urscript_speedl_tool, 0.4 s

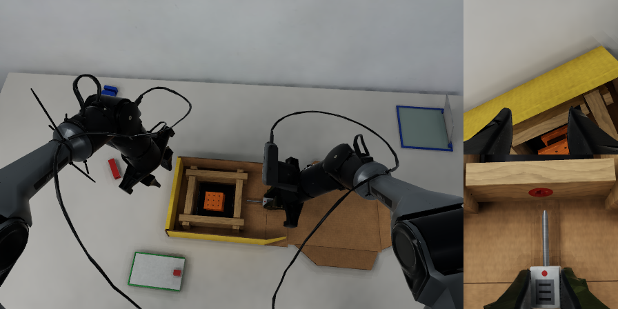R 83 794 294, -50 86 4, 9 0 100, 17. L -146 725 326, 18 98 -1, 53 -9 84, 35. Camera 821, 0 89 46, 100 0 0

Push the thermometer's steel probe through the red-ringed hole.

speedl(in_tool([0.000, 0.000, 0.000, 0.00, 0.00, 0.00]), a=5) # right
rq_move(245) # right
speedl(in_tool([-0.099, -0.016, 0.014, -0.03, -0.13, -0.43]), a=5) # left
rq_move(165) # left
